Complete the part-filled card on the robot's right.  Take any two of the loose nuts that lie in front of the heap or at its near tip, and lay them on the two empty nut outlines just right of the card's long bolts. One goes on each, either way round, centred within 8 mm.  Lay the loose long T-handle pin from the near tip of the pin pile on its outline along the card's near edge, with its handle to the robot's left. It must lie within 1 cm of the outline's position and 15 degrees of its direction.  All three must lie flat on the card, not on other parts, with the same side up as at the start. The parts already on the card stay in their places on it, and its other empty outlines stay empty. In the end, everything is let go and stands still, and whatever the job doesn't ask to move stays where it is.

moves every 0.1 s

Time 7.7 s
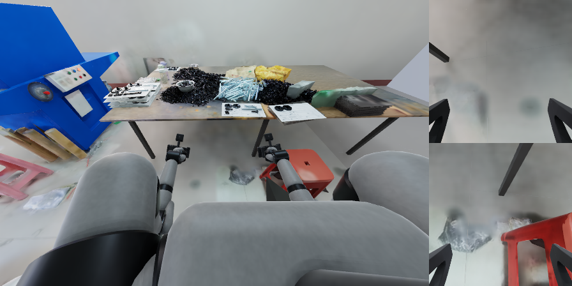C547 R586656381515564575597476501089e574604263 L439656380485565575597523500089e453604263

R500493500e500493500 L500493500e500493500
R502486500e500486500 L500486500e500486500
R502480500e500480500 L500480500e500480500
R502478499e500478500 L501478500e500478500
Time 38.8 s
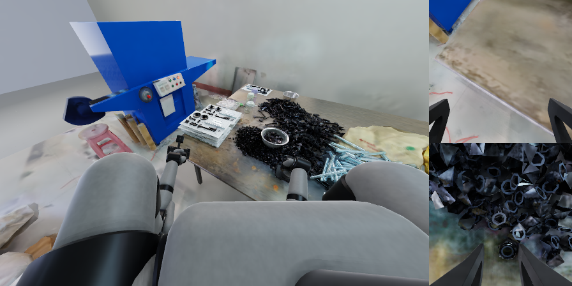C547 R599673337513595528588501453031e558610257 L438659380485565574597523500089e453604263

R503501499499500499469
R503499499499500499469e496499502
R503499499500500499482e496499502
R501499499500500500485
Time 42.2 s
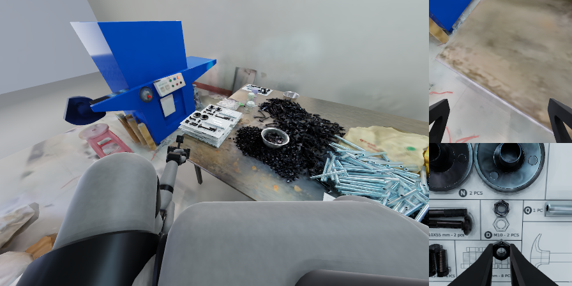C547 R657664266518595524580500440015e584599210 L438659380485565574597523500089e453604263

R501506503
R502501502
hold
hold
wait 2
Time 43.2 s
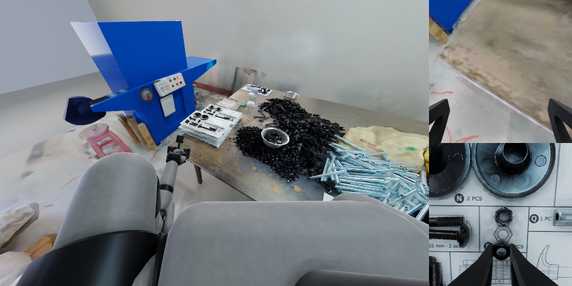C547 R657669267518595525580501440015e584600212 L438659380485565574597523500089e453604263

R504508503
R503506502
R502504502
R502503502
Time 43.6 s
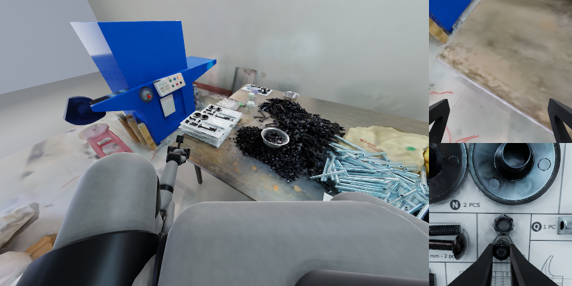C547 R658672268518595525580501440015e585601214 L438659380485565574597523500089e453604263

R502501501500500500514
R501500500500500500513e497502504
R500499500500500500511e496502503
R498499501
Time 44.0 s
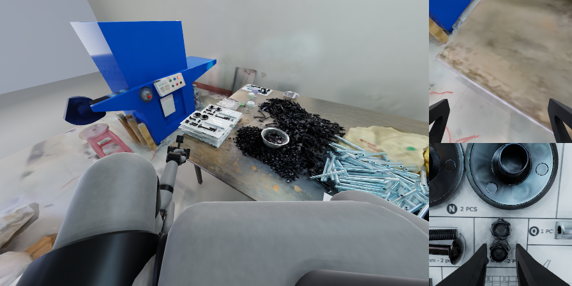C547 R659672268518595524580500441026e584601215 L438659380485565574597523500089e453604263

hold
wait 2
R497491498
R496482496
R496470501501501499500
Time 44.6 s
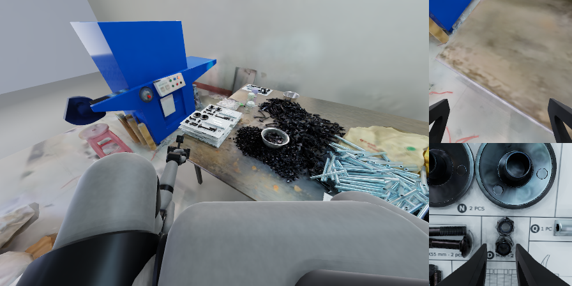C547 R658667269519595525580500441026e584601215 L438659380485565574597523500089e453604263

R492466505
R490469530502502498500
R491474547503503497500
R491480562505503497500
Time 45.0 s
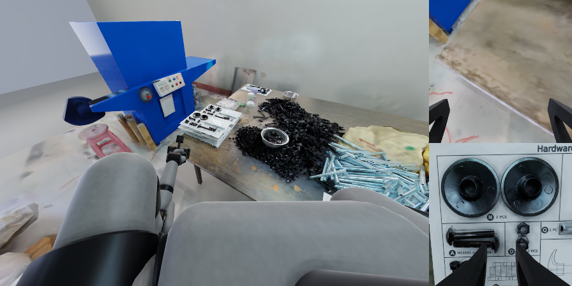C547 R655658277521594526578499438026e583603218 L438659380485565574597523500089e453604263

R492483566506502496500
R494487563505503496500
R493488563505504496500
R494489562505504497505
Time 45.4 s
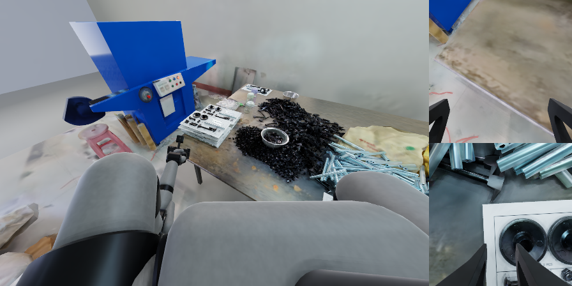C547 R652652305528590532576499435026e580607239 L438659380485565574597523500089e453604263

R493491562505504497505
R495491558504504497500
R494490556504503497500
R496491549504502497500
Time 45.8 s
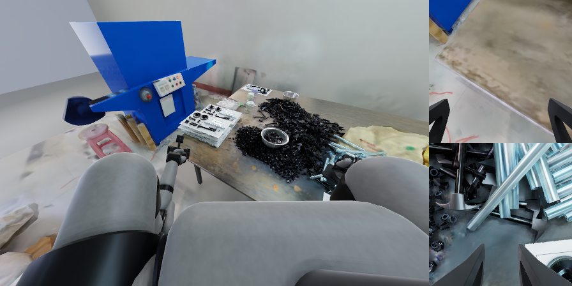C547 R649649327533587536573500431030e577605257 L438659380485565574597523500089e453604263

R496493544503502497500
R498497537502502498500
R498499535
R502503526501501499500
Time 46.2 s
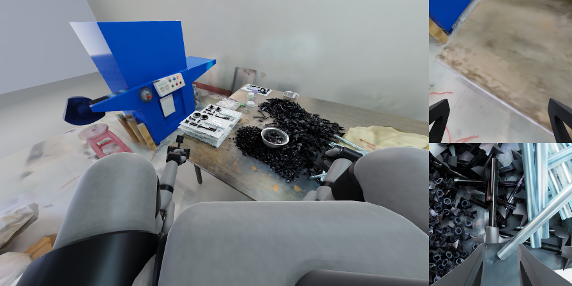C547 R648648341536586537571501430030e575601268 L438659380485565574597523500089e453604263

R504507519
R504508510
R504508505e496495510
R503503502e495497507
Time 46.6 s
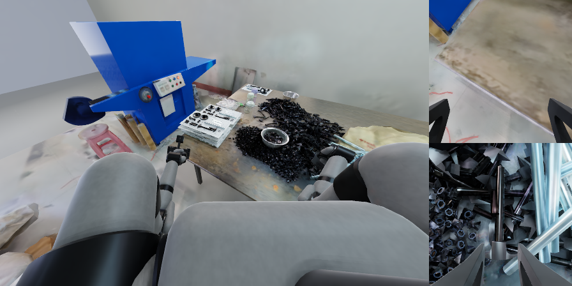C547 R649652345537585537571499430030e576599272 L438659380485565574597523500089e453604263

R499500504
hold
hold
hold
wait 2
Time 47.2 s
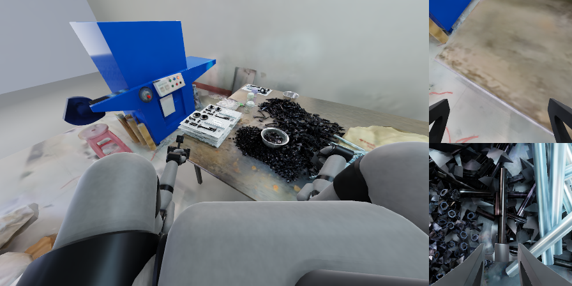C547 R649652346537585537572500430030e575598273 L438659380485565574597523500089e453604263

hold
R504507502
R507514506501501500500
R509519507
R511516508
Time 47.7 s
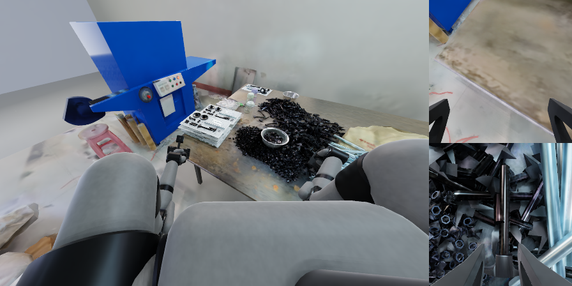C547 R651659348536585537571501429030e577596276 L438659380485565574597523500089e453604263

R511512508500501499500
R509510509
R507507507
R506505505
